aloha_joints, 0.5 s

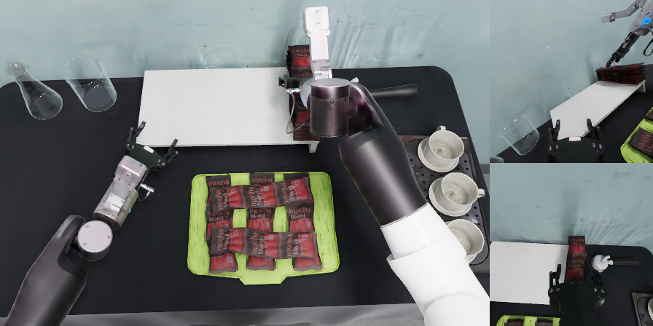R joints 53 10 -38 -65 60 49 -40, 686 -95 168, 75 5 -66, 8 -100 1, 69. L joints -11 35 27 -82 -15 -6 1, 571 219 111, 94 -32 -12, -34 -87 -36, 69. Camera 149 1 862, 43 3 -90, 3 -100 -2
[-0.195, 0.606, 0.466, -1.430, -0.257, -0.112, 0.015, 1.00, 0.927, 0.166, -0.659, -1.126, 1.053, 0.861, -0.700, 0.99]

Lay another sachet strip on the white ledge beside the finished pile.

[-0.195, 0.606, 0.466, -1.430, -0.257, -0.112, 0.015, 1.00, 0.964, 0.576, -0.933, -1.475, 1.021, 0.888, -0.026, 1.00]
